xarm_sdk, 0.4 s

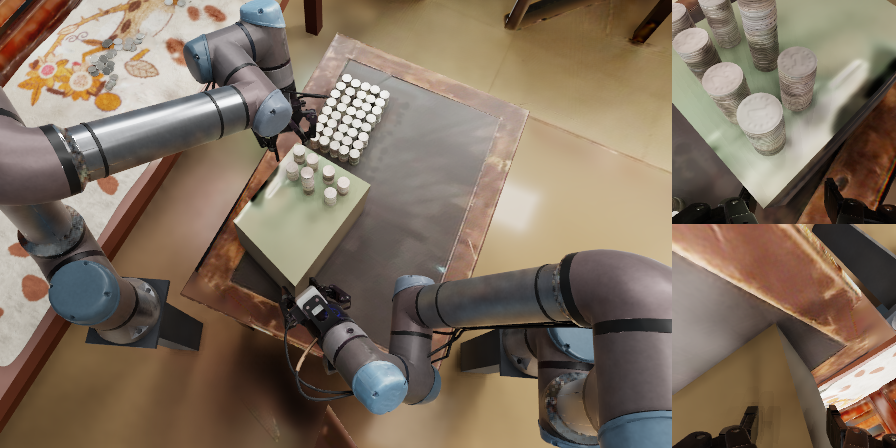R 51 67 103, 62 53 -57, -42 84 33, 57. L 353 115 111, -43 -15 -89, -27 96 -4, 58. Camera -155 -18 1036, 35 2 -94, 8 -100 1
right.set_servo_cartesian([50.5, 66.8, 103.0, 149.8, 48.4, -177.2])
right.set_gripper_position(556)
left.set_servo_cartesian([353.0, 114.9, 110.7, -177.7, -27.1, -165.4])
left.set_gripper_position(562)

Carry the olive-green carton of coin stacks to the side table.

right.set_servo_cartesian([47.2, 66.8, 103.9, 149.9, 48.4, -177.1])
right.set_gripper_position(207)
left.set_servo_cartesian([354.4, 116.1, 110.8, -177.7, -27.1, -165.4])
left.set_gripper_position(164)
